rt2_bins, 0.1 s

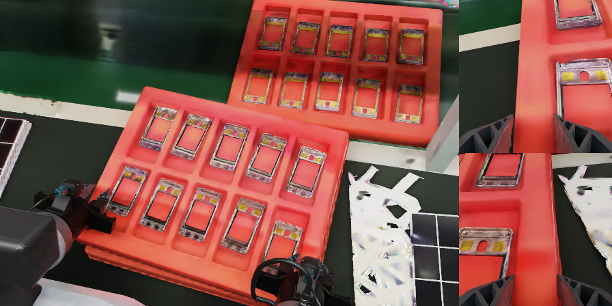R 219 -196 76, 73 -4 -68, -11 -99 -6, 27. L 272 194 78, 74 2 -67, -11 -98 -15, 28. Camera 30 -194 849, 41 19 -89, 21 -97 -11

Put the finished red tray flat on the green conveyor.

0 129 128 128 128 128 128 255 129 128 128 128 128 128 255
